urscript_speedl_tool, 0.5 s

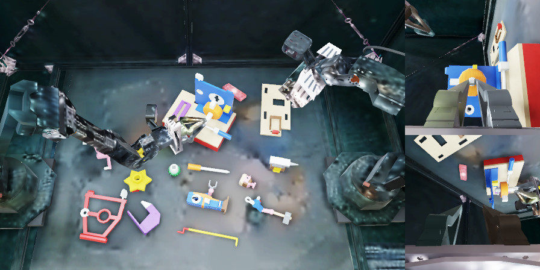R 209 729 507, -48 78 40, -62 2 -79, 32. L 6 866 480, 84 1 54, 0 100 -2, 9. Camera 961, 1 89 45, 100 -1 0

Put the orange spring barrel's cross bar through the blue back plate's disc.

speedl(in_tool([0.000, 0.000, 0.000, 0.00, 0.00, 0.00]), a=5) # right
rq_move(107) # right
speedl(in_tool([-0.010, -0.009, -0.006, 0.03, -0.06, -0.02]), a=5) # left
rq_move(255) # left
